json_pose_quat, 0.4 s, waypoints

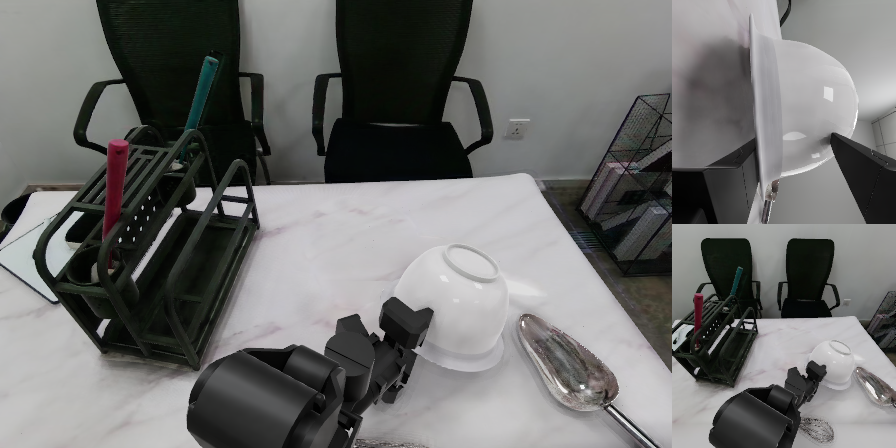R 331 121 99, 97 19 -13, 12 2 99, 55. Camera 36 -80 642, 40 59 -70, 84 -55 1
{"arm": {"position": [0.331, 0.121, 0.099], "rotation": [0.420, 0.477, 0.580, 0.510], "gripper": 0.055}}

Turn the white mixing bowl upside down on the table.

{"arm": {"position": [0.324, 0.120, 0.087], "rotation": [0.391, 0.500, 0.611, 0.472], "gripper": 0.080}}
